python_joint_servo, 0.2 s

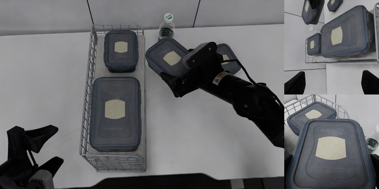R joints 28 84 -68 26 24 -33, 377 -74 314, 66 55 -51, 65 -76 2, 93. L joints -24 35 -62 -12 65 83, 155 203 389, 67 -49 -55, -63 2 -78, 71. Camera 20 30 937, 41 -1 -91, -3 -100 0
right.servo_j([0.481, 1.465, -1.192, 0.452, 0.416, -0.569])
right.gripper.move(0.093)
left.servo_j([-0.424, 0.604, -1.087, -0.208, 1.132, 1.457])
left.gripper.move(0.071)

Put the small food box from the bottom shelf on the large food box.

right.servo_j([0.489, 1.499, -1.404, 0.673, 0.654, -0.881])
right.gripper.move(0.080)
left.gripper.move(0.070)
